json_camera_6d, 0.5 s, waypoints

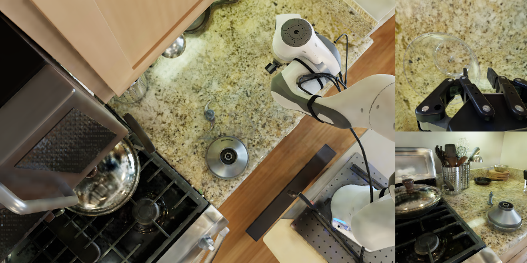R 261 -221 1290, 11 2 99, -71 70 6, 41. Camera 1343, 0 -13 -99
{"arm": {"position": [0.261, -0.221, 1.290], "rotation": [0.696, 0.713, -0.090, -0.710, 0.701, 0.063], "gripper": 0.041}}

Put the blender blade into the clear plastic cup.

{"arm": {"position": [0.212, -0.192, 1.221], "rotation": [0.691, 0.717, -0.089, -0.718, 0.695, 0.031], "gripper": 0.041}}
